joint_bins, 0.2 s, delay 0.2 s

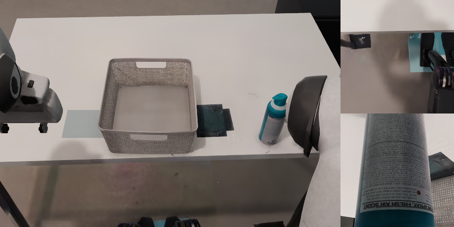R joints -8 32 -22 -113 91 109 87, 615 -409 172, 58 69 -43, -77 64 0, 77. L joints 23 -14 -16 -141 -5 127 56, 447 303 293, 0 -1 -100, 0 -100 1, 78. Camera -106 -39 948, 67 0 -74, 0 -100 0

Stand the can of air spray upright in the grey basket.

131 136 132 134 134 132 127 255 128 128 128 128 128 128 128 255
